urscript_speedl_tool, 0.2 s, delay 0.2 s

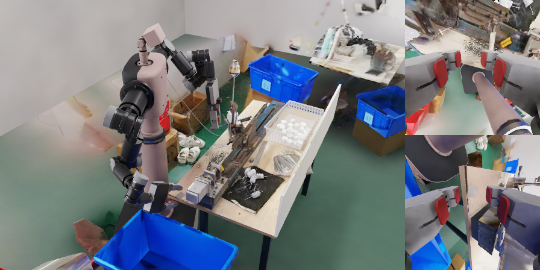R -136 1324 1369, 40 61 69, 31 -79 52, 71. L 83 1137 1767, 13 98 -16, -25 -13 -96, 54. Camera 1346, 0 56 83, 100 0 0

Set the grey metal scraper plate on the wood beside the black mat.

speedl(in_tool([0.003, -0.015, 0.007, 0.00, 0.00, 0.00]), a=5) # right
rq_move(85) # right
speedl(in_tool([0.000, 0.000, 0.000, 0.00, 0.00, 0.00]), a=5) # left
rq_move(125) # left
